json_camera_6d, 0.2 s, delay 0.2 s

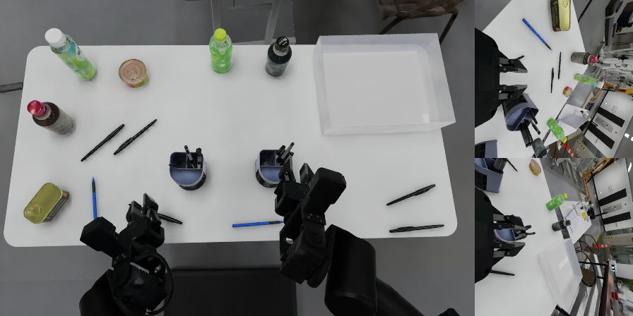R 128 24 683, 9 -64 77, 95 28 12, 29. L -222 108 731, -21 -61 76, 83 -52 -19, 29. Camera 847, 3 -22 -98
{"right": {"position": [0.128, 0.024, 0.683], "rotation": [0.293, -0.718, -0.631, 0.952, 0.284, 0.119], "gripper": 0.029}, "left": {"position": [-0.222, 0.108, 0.731], "rotation": [-0.519, -0.592, -0.616, 0.829, -0.525, -0.194], "gripper": 0.029}}

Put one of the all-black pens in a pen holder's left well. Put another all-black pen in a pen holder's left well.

{"right": {"position": [0.152, 0.032, 0.689], "rotation": [0.423, -0.778, -0.464, 0.902, 0.408, 0.137], "gripper": 0.030}, "left": {"position": [-0.231, 0.119, 0.739], "rotation": [-0.670, -0.593, -0.447, 0.715, -0.676, -0.176], "gripper": 0.030}}
